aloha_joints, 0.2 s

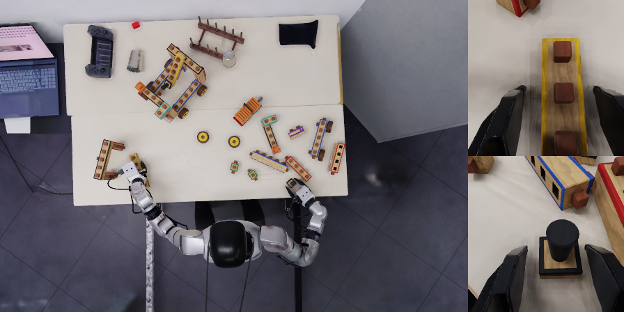R joints 28 -37 -21 2 25 -9 60, 164 -270 18, 69 52 -50, 60 -80 0, 47. L joints -18 40 31 7 -14 63 -17, 303 395 18, 68 22 -70, 30 -95 -1, 53. Camera 240 -24 1505, 5 -1 -100, -9 -100 0
[-0.321, 0.702, 0.544, 0.127, -0.253, 1.100, -0.297, 0.64, 0.480, -0.651, -0.373, 0.030, 0.443, -0.150, 1.042, 0.57]

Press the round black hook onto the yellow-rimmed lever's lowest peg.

[-0.338, 0.696, 0.538, 0.159, -0.252, 1.087, -0.300, 0.13, 0.466, -0.656, -0.360, 0.032, 0.429, -0.141, 1.036, 0.03]
